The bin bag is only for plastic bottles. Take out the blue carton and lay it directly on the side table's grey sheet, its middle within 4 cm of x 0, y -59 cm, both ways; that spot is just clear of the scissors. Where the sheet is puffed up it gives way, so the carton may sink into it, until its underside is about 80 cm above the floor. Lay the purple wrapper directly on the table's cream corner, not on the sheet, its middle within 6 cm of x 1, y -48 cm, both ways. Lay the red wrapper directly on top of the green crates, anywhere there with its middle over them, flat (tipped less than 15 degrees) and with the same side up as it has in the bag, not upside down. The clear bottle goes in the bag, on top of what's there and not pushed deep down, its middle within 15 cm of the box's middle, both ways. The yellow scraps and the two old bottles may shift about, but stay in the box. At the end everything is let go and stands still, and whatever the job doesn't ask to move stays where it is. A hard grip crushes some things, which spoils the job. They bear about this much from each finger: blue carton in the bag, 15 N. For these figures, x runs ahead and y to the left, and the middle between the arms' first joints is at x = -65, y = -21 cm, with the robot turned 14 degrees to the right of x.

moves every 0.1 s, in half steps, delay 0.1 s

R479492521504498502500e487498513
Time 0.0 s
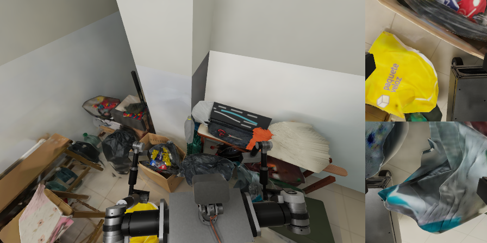C551 R618796374503600498600498503082e629780317 L411796382504600499600496503082e406777314

R424474572518496503500e452488546
R351434636534492508500e403470587
R280380675547486513500e364442617
R230320680559482513500e341410626
R333380597538488506500e404440571
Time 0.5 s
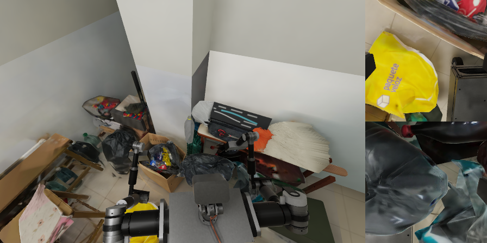C551 R576771410493594532599504511082e609770334 L411796382504600499600496503082e406777314

R324356575540486504500e403426561
R259288583558484507500e370390571
R328348541540484504500e410422543
R355366512534486504500e427430526
R339344508540488504500e419418524
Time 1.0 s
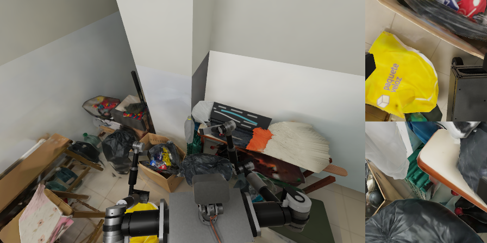C551 R535734424483578560597503523082e584752349 L411796382504600499600496503082e406777314

R370374489532488502500e433434516
R452456493512496499500e476476505
R494498500
R502506502
R502506502
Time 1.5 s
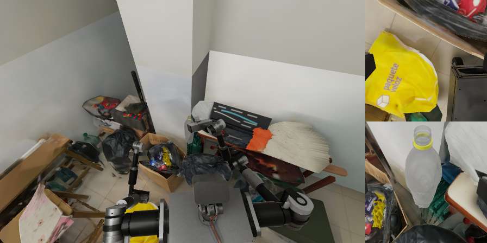C551 R515715423478566571596500530082e573741352 L411796382504600499600496503082e406777314

R502506500
R502506500
R502504502
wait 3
R491508524e498498500
R470528577e492492500
R460546608e486488499
R470546585e488490499
R486524535e494496500
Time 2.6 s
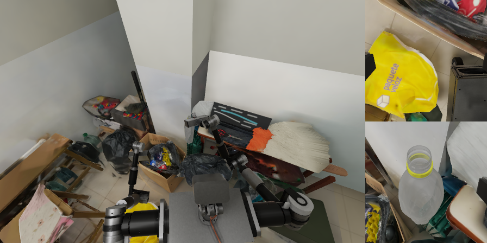C551 R509722439479566572596500529082e572740352 L411796382504600499600496503082e406777314

R498504506
hold
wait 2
R495508510500500500495
R493516518500500500495
R493520518500500500492
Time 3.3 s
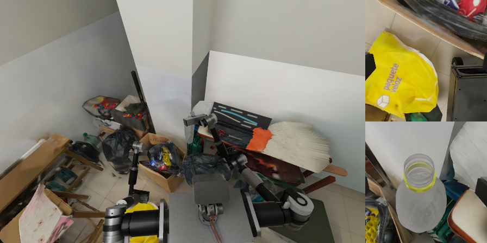C551 R508725443479566572596500529078e572740352 L411796382504600499600496503082e406777314

R491520518500500500492
R491520520498500500492e512496509
R493520520498500500492e513496511
R495516518500500500492
R498510508500500500492
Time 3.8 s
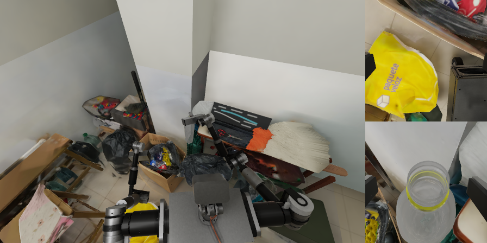C551 R505729448478567571596500529064e573739353 L411796382504600499600496503082e406777314

R500502502500500500492
R500500500500500500492
R500500500500500500492
R500502500500500500492
R500500500500500500492
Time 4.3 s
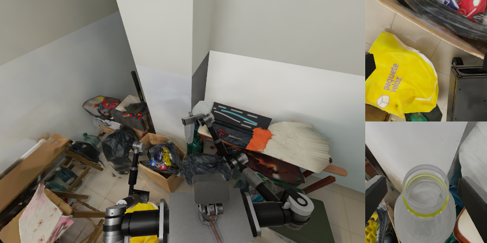C551 R505730448478567571596500529051e573739353 L411796382504600499600496503082e406777314

R500500500500500500492
R500500500500500500492
R500500500500500500492
R500500500500500500492
R500500500500500500492
